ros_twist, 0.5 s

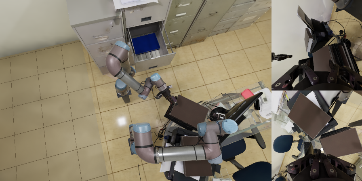R 586 -286 1225, 19 -12 -97, -42 89 -19, 1. L 411 -23 1083, 41 -81 -43, -18 39 -90, 77. Camera 39 -107 2306, 6 23 -97, 97 -26 0

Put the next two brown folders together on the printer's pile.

right_twist: {linear: {x: 0.091, y: 0.078, z: -0.119}, angular: {x: 0.01, y: 0.15, z: 0.35}}
right_gripper: {position: 0.000}
left_twist: {linear: {x: -0.012, y: 0.021, z: -0.116}, angular: {x: -0.41, y: -0.24, z: 0.03}}
left_gripper: {position: 0.081}
